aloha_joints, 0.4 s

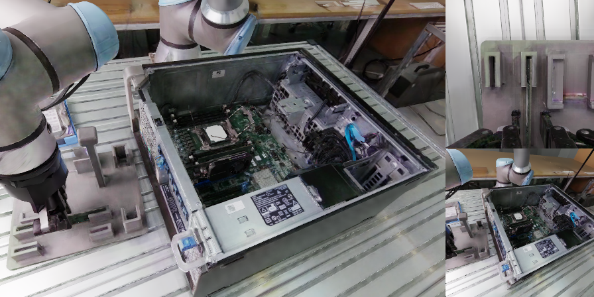R joints 37 -69 109 -130 -89 -139, 444 -359 37, 0 0 -100, -100 7 0, 24. Camera 723 -266 494, -55 38 -74, 42 89 16
[0.647, -1.201, 1.899, -2.273, -1.558, -2.418, 0.27]

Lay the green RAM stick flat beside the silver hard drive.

[0.647, -1.201, 1.901, -2.274, -1.558, -2.416, 0.24]
